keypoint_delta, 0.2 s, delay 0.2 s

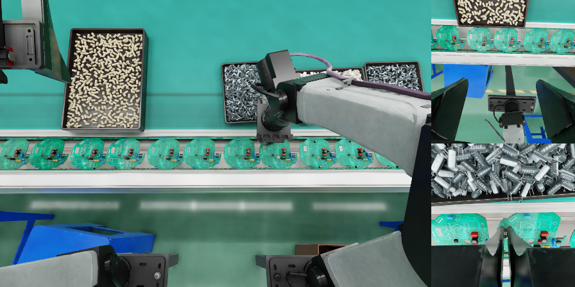R 124 535 252, -2 95 30, 100 2 -1, 4. L -259 243 220, -1 89 46, 100 1 1, 87. Camera 555, -1 91 41, 100 1 0

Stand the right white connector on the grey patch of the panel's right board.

R501503497505501497496501497 L500500500
